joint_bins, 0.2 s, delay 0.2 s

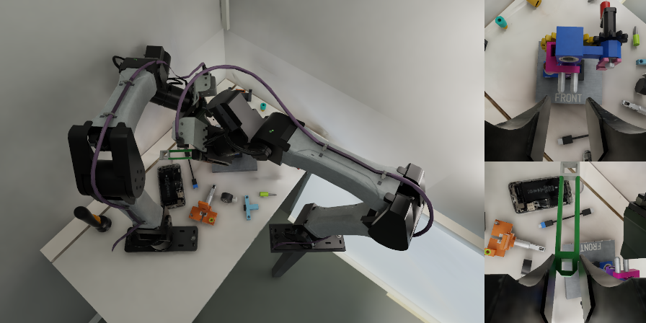R joints 55 65 60 -38 -14 -34, 163 68 209, 21 72 -66, 96 -3 27, 25. L joints -4 90 75 -65 55 78, 288 67 179, 4 -82 -57, -100 -5 0, 40. Camera -192 -8 837, 47 -2 -88, -2 -100 1

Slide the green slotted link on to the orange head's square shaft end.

123 125 139 110 134 130 31 127 116 122 132 122 113 117
